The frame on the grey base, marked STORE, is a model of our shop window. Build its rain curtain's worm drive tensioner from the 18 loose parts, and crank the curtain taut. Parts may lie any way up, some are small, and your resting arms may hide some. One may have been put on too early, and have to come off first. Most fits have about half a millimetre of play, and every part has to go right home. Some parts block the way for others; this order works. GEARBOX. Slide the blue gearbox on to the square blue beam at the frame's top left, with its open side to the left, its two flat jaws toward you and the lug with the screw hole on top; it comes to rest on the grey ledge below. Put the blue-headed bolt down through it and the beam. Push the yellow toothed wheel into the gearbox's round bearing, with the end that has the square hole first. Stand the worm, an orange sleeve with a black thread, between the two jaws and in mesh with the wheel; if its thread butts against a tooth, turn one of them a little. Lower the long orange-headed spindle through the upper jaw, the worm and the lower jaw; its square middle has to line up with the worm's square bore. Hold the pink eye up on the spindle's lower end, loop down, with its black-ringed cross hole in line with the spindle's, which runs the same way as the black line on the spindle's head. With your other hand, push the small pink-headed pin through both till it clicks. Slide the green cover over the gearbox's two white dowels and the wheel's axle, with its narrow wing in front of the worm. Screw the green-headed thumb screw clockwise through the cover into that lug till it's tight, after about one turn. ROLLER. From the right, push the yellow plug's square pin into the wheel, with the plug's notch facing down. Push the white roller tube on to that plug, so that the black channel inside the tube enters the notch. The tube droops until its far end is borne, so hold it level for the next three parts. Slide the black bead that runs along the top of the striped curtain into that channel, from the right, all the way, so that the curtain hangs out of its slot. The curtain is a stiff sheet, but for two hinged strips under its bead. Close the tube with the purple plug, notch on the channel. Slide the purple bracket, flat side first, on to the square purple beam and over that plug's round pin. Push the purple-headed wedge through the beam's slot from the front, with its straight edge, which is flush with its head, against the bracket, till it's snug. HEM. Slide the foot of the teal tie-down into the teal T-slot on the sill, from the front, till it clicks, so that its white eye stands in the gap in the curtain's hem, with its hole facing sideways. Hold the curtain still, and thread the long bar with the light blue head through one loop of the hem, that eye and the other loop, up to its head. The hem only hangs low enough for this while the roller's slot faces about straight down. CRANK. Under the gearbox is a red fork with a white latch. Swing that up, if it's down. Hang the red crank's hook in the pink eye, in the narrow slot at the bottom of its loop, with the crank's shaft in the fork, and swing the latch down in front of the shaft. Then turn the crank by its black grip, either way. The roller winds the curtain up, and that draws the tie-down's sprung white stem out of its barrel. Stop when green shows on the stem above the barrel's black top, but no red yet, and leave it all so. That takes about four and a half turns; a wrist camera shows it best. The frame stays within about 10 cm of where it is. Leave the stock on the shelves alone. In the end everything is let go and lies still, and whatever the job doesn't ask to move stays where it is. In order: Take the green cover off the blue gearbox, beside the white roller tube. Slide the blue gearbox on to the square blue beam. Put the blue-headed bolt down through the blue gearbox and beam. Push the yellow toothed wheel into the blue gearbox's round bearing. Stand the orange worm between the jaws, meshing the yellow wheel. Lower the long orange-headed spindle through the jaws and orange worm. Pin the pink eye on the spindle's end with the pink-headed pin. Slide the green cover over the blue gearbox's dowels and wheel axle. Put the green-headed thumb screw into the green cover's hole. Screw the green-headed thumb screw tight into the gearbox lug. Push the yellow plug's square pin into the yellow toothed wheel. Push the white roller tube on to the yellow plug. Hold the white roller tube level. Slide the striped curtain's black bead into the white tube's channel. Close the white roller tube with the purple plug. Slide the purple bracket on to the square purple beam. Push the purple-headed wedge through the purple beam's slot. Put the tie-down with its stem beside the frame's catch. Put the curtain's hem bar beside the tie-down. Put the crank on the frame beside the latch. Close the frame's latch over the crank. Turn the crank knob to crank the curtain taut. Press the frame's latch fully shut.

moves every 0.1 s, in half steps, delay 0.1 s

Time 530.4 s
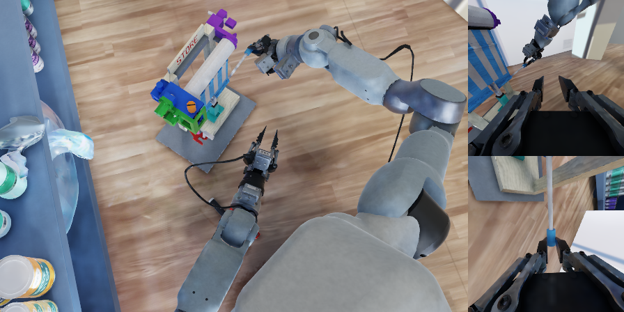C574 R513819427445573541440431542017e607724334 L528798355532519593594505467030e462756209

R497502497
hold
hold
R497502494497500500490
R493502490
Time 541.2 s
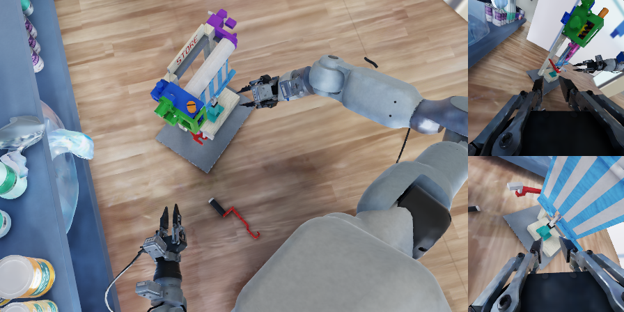C574 R504813379426567507476464590034e621722323 L460796301498527596585450516030e481743146

R491516440465514503500
R489516439465516500500
R488518435466516499500
R487520430466516496500
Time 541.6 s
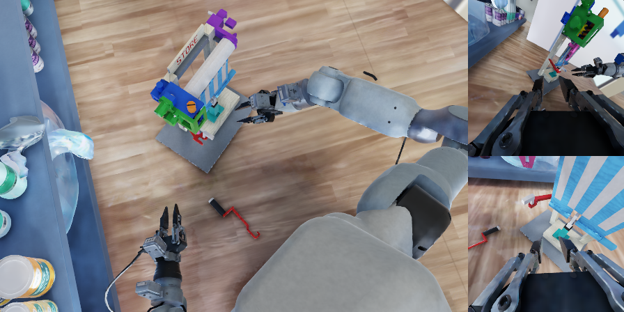C574 R502817366426567498487489599034e621726319 L460796301498527596585450516030e481743146

R488520429466516493500
R490508457480508497500
R491510456483508494500
R490516446476514489500
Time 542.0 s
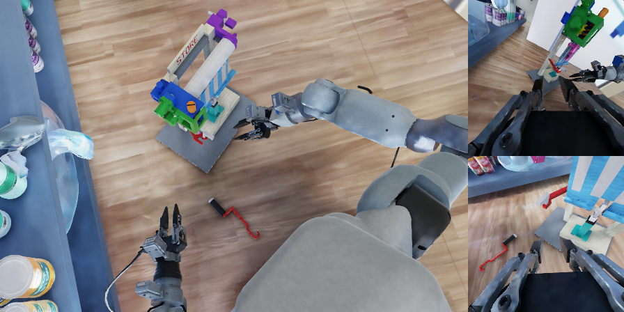C574 R501821356429570492496507600034e621729316 L460796301498527596585450516030e481743146

R487510451480508494500
R490512454483508491500
R490518446478514485500
R487510454483510491500
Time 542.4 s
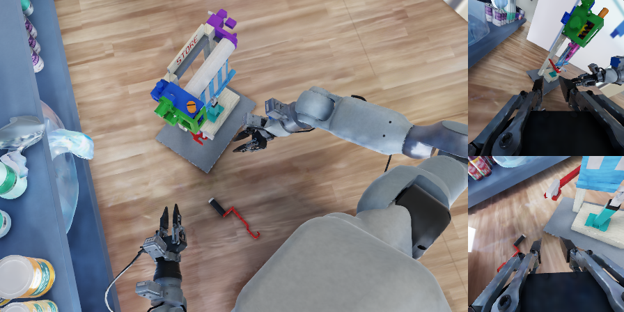C574 R499824345435575487506523597034e619732313 L460796301498527596585450516030e481743146

R489512453485508487500
R493520446481514480500
R486508456486508488500
R489510459488508487500e487504509
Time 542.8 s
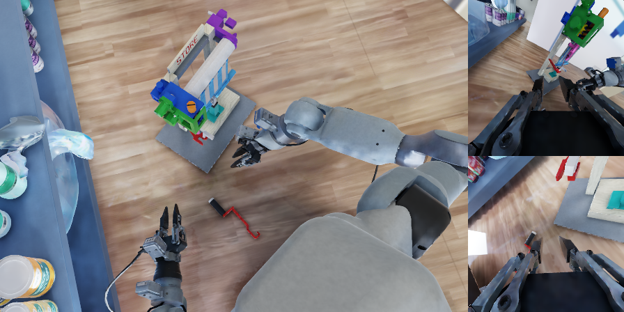C574 R498828335442579482516533593034e617734314 L460796301498527596585450516030e481743146

R493518455484514477500e483460582
R492522436484512471500
R503526442487508466500
R500524442490508466500e430452604
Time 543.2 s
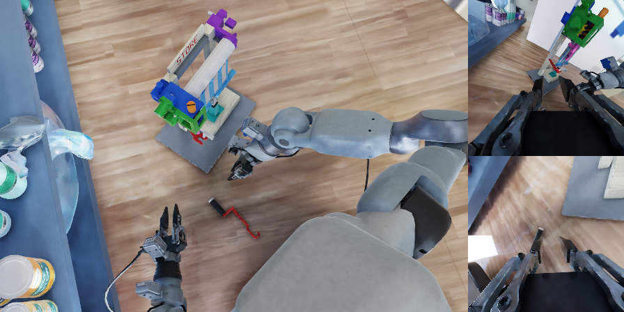C574 R497832325455587477534540585034e611728326 L460796301498527596585450516030e481743146

R500522453493510466500
R500520459495510466500
R498518460495512466500e421498544
R498510480498506480500
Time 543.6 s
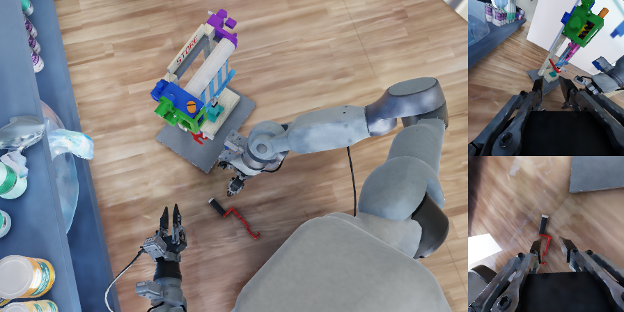C574 R498837315476594475551534579034e598725339 L460796301498527596585450516030e481743146

R499510487499506482500
R506514486501512475500
R495508480499508482500e448502518
R499506487499508482500e447490525
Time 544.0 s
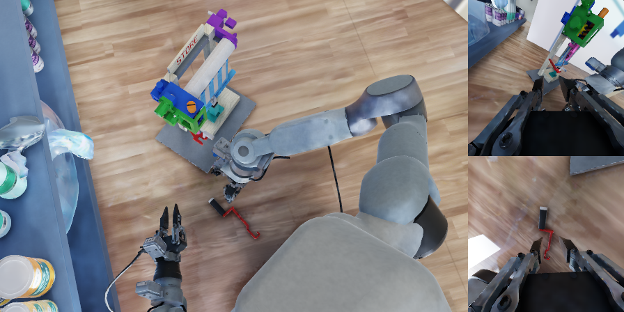C574 R498839310488596474560528575034e588727342 L460796301498527596585450516030e481743146

R507510502502508479500
R500508492502508482500
R502506496502508487500
R503506494502508484500e454488518
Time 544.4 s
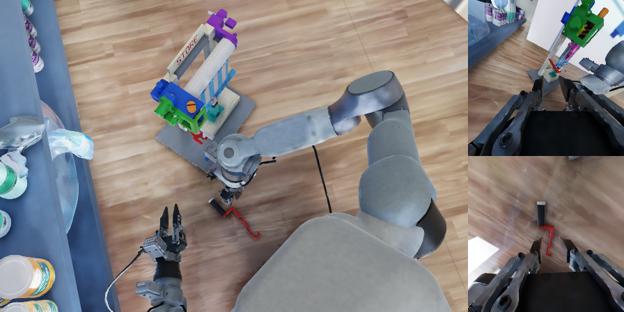C574 R499841308499597476567519572034e579727344 L460796301498527596585450516030e481743146

R507508496502512479500e441486519
R503508500504510477500
R503506503502506487500
R498502504
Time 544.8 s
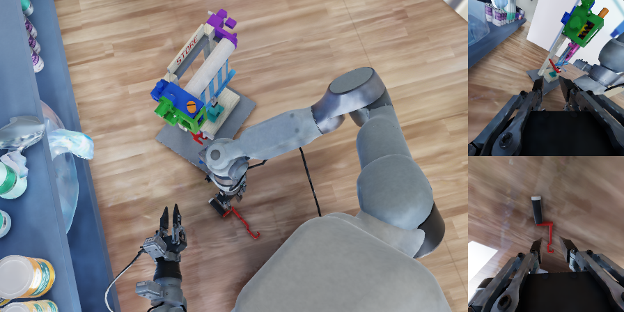C574 R500842307510597476573510568034e571727346 L460796301498527596585450516030e481743146

R503500506
R501498504
hold
hold
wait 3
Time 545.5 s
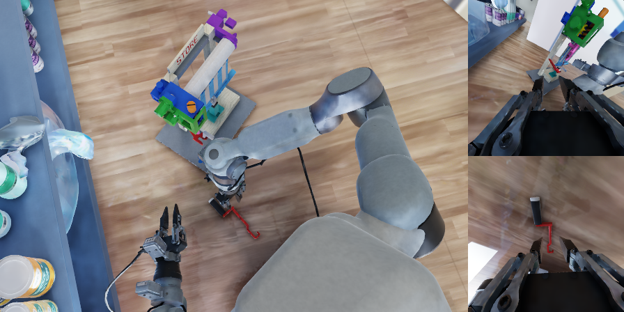C574 R500842308510597476573509567034e571727345 L460796301498527596585450516030e481743146

hold
R504522493511502509489
R509540489519502515489
R521544470514500512491
R515536475505500506500
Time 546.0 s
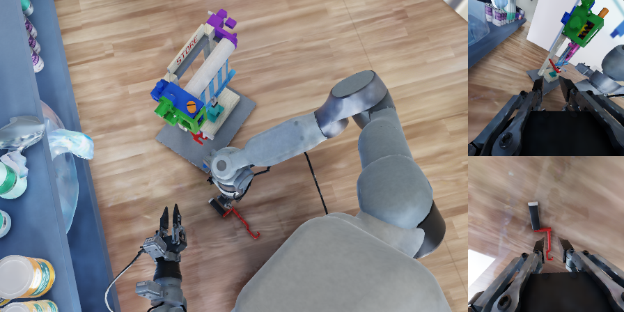C574 R501848307502599486574508567024e574729344 L460796301498527596585450516030e481743146

R506530486
R500526494
R500516497e489498502
R503514497e489496505
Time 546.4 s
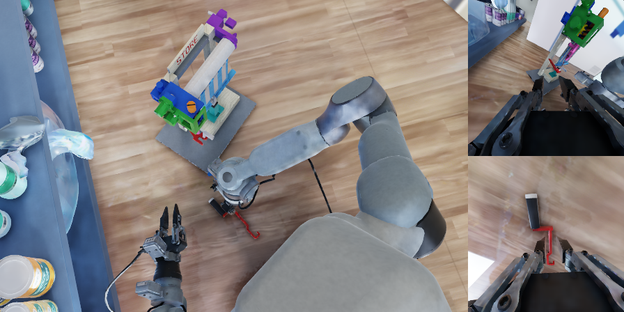C574 R502853305501599486574508567023e574731342 L460796301498527596585450516030e481743146

R499514499
R497516497
R499516499
R502518496
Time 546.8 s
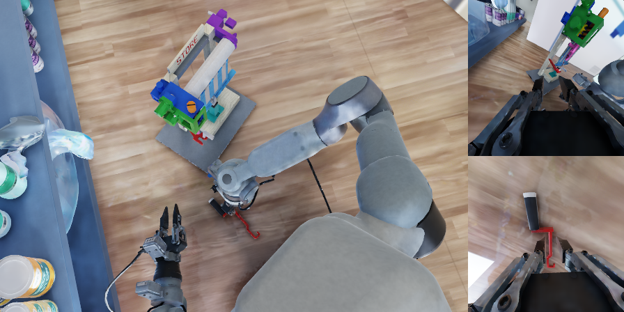C574 R501855305501599487574508567023e572731342 L460796301498527596585450516030e481743146

R503514494
R502508496
R500504497
hold
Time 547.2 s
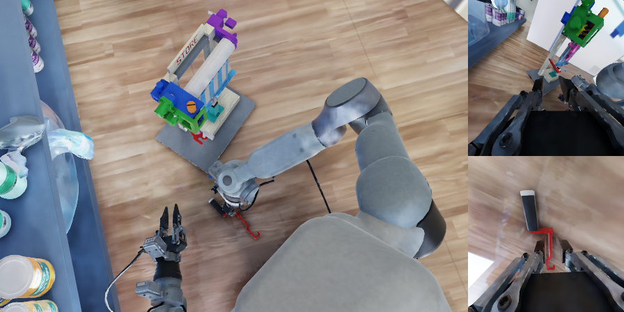C574 R502857305501599487574508567023e572731342 L460796301498527596585450516030e481743146

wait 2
R499502499500500500477
R500502500500500500477
R500500500500500500486
R500500500500500500493
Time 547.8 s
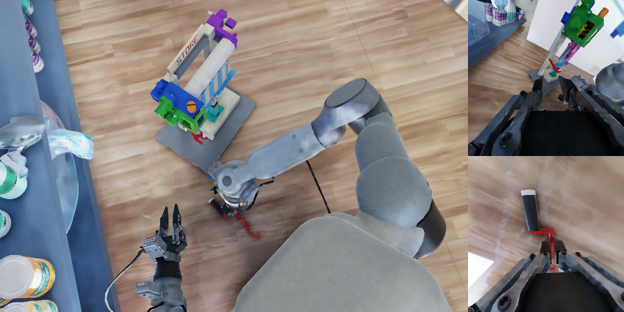C574 R502857304501599486574508567007e572731342 L460796301498527596585450516030e481743146

R501500501500500500493
R501500501500500500493
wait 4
R500470500
R500440500
R487414501493510512493
R479404501485520525493
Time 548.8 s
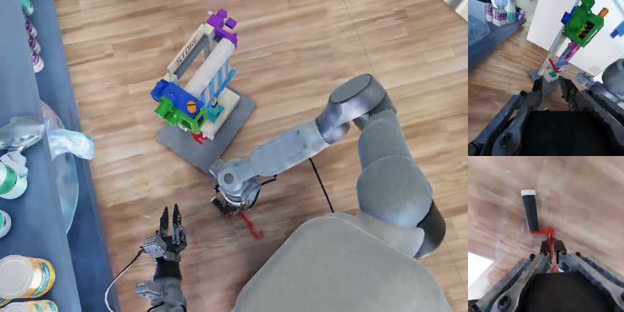C574 R502848304499599484575511565007e577727344 L460796301498527596585450516030e481743146

R480400505484524526493
R472398499482524525493
R459396500481522526493
R456396509484524526493e567462495
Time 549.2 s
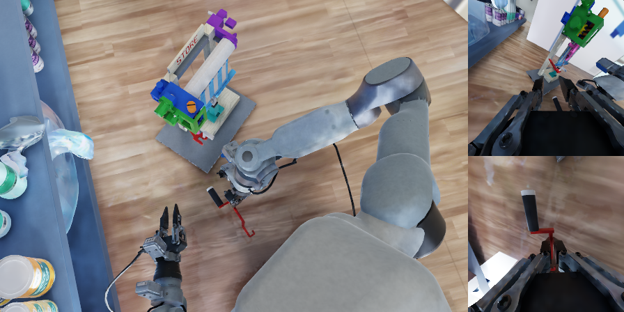C574 R498828306478594474581532549007e592717347 L460796301498527596585450516030e481743146

R449398510484524526493e558468492
R445398505484524526493
R440400509484524526493
R439402511484524526493
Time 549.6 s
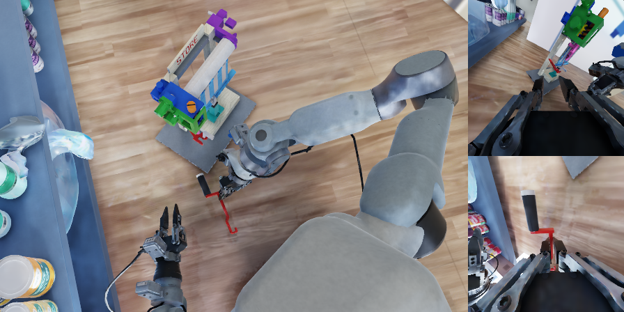C574 R487808308457585469581551529007e602710346 L460796301498527596585450516030e481743146

R437406512486524526493
R436408511486524526493
R436412508484522526493
R437416509484522526493e517506486
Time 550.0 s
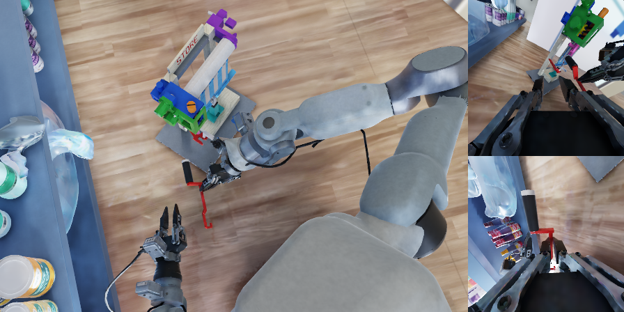C574 R475790310437572470573568509007e607706345 L460796301498527596585450516030e481743146

R439422511485524525493e516514482
R439424508484524526493
R439426505484524526493
R442432505484524526493
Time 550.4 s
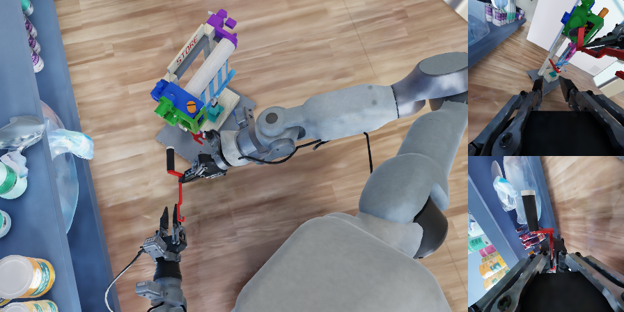C574 R463775313421556476560580489007e609709343 L460796301498527596585450516030e481743146

R443436501485522528493
R449442501485522528493e499548473
R452448501484522526493e500558465
R455452501484524526493
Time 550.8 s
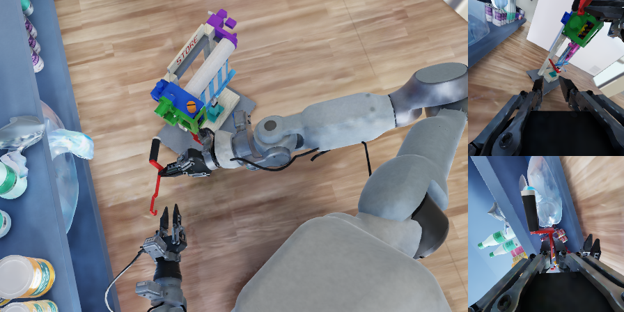C574 R452763314408537485540587472007e608716339 L460796301498527596585450516030e481743146

R458456501484524526493
R462462497484522526493
R465470497484522526493e491574440
R469476499482524525493e491582426
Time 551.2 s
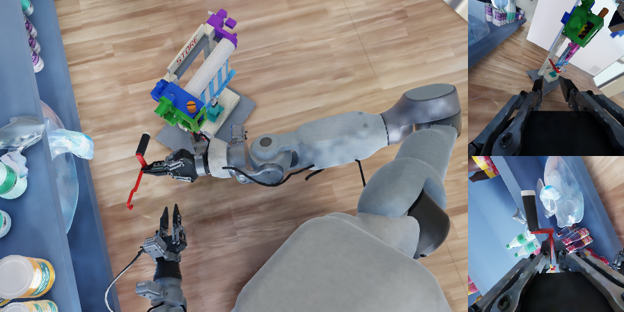C574 R444755314402518497517589459007e606727331 L460796301498527596585450516030e481743146

R476482501481526526493
R479484501484524526493
R485494495482522525493
R488500493482522525493e483564406
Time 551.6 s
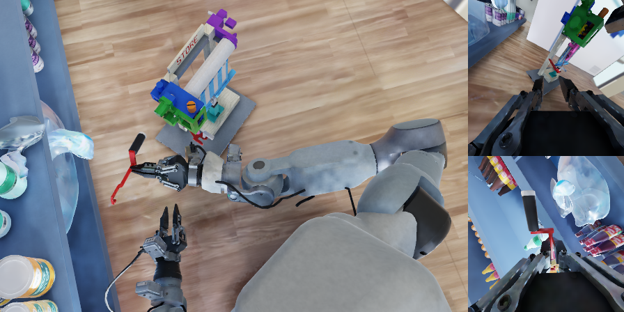C574 R440750314401499513492584447007e603741316 L460796301498527596585450516030e481743146

R493508490482522525493e484564395
R499512493481524526493
R504520493482524525493
R507524488485522522493
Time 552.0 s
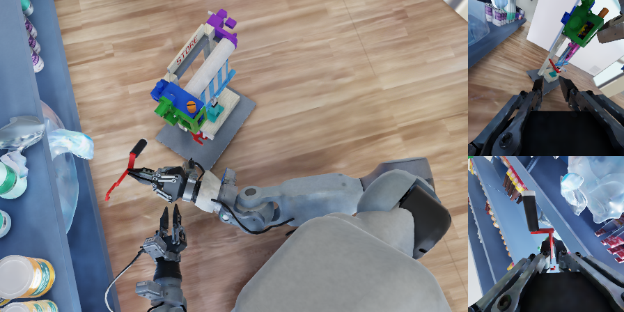C574 R440751313406482530467574441007e599751300 L460796301498527596585450516030e481743146

R506522489490514512493
R504518493491508508493
R506510497493508510493
R507512493493508510493e488512461
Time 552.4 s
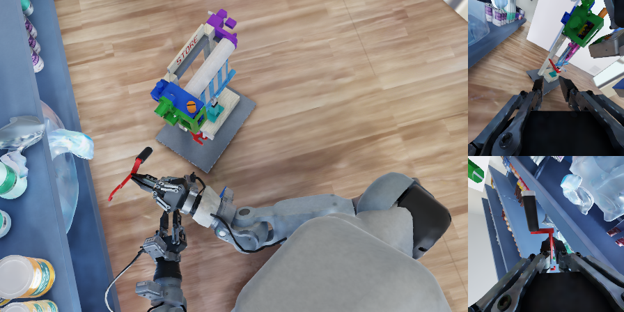C574 R441754311411476539456566440007e596755290 L460796301498527596585450516030e481743146

R507514490494508508493
R507514496494510508493
R504510499496506507493
R501506499
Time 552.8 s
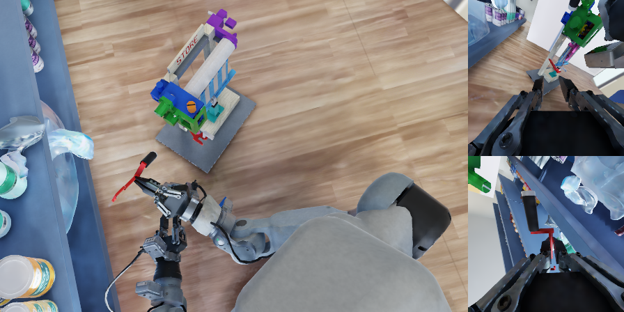C574 R443756309415472544449561440007e594756285 L460796301498527596585450516030e481743146

hold
hold
hold
L472466488510492505493
L446434477520484509493
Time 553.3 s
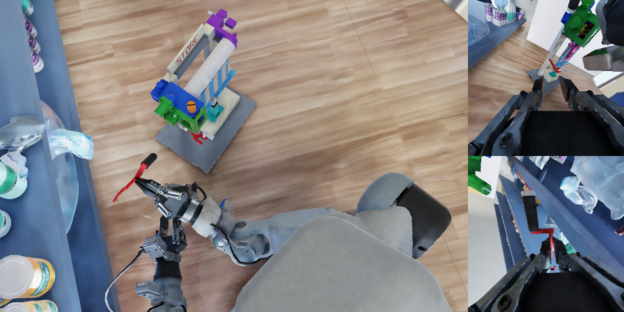C574 R443756309415472544449561440007e594757284 L458793300496524597585450516029e482742145

L445414464522482512495
L457408460519482512500
L474402458519484512500
L483398458521484511500
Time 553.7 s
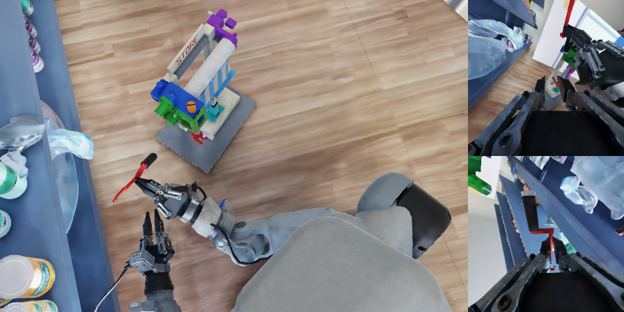C574 R443756310415472544449561440007e594757284 L449775293482508598587455520024e486736138

L493398460518484508500
L500396465518484508500
L496414498521484505500
L488436531524484502500
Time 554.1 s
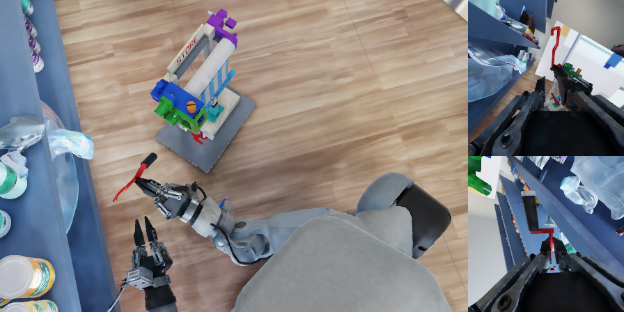C574 R443756310415472544449561440007e594757284 L447755288471493595587457524024e492732134

L492468529516490502500
L497492511
L499504501
hold
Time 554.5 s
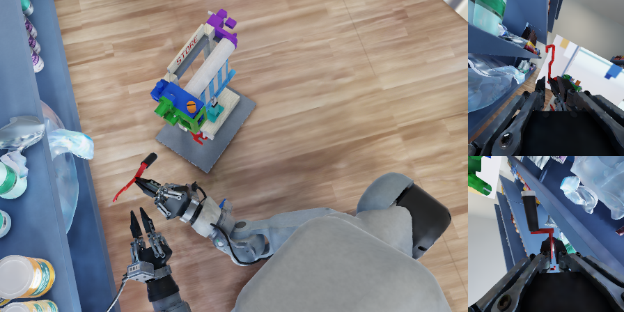C574 R443756310415472544449561440007e594757284 L446751291467487593586456524024e496737138

hold
L491500522
L483496541
L483490543501500499500
L486492535
